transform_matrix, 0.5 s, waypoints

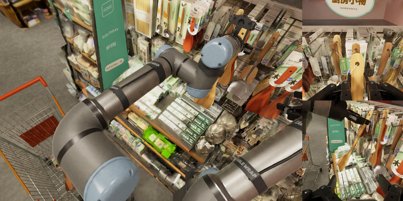R 219 -415 1416, 69 49 -53, 57 -82 -1, 88. L 477 -304 1439, 74 -52 -41, -57 -82 1, 28. Camera -125 8 1884, 55 3 -84, 7 -100 1
right matrix: 0.438 0.572 0.694 0.219 0.299 -0.820 0.487 -0.415 0.848 -0.006 -0.531 1.416; gripper: 0.088
left matrix: 0.343 -0.573 0.745 0.477 -0.233 -0.820 -0.524 -0.304 0.910 0.006 -0.414 1.439; gripper: 0.028

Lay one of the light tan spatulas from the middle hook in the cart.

right matrix: 0.439 0.569 0.695 0.219 0.299 -0.822 0.484 -0.415 0.847 -0.005 -0.532 1.416
left matrix: 0.338 -0.573 0.746 0.456 -0.227 -0.819 -0.527 -0.291 0.913 0.009 -0.407 1.443; gripper: 0.000
